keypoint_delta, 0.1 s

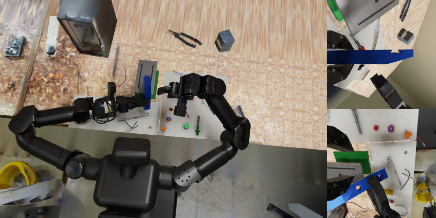R 5 1211 429, -47 87 17, -87 -49 9, 51. L -84 1264 418, 89 33 30, 44 -57 -69, 26. Camera 1445, 0 96 28, 100 0 0

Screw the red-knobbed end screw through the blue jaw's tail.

R512505513503503477497500489 L500500500488515518512486482
